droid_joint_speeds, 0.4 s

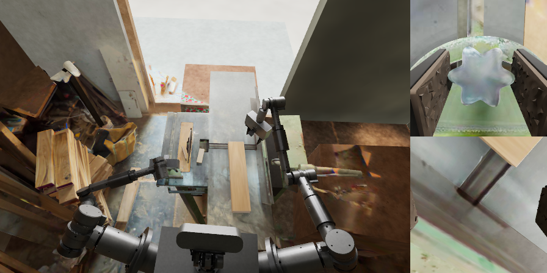R joints 163 -92 -75 -41 9 110 -119, 642 -232 141, 0 0 -100, 74 67 0, 78. L joints 55 80 -47 -104 -26 92 -72, 465 254 41, 34 1 -94, 6 -100 1, 38. Camera -92 12 1253, 54 3 -84, 7 -100 1

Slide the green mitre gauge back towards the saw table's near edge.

[0.00, 0.00, 0.00, 0.00, 0.00, 0.00, 0.00, 0.00, 0.02, -0.01, 0.00, -0.02, 0.00, -0.02, 0.00, 0.60]
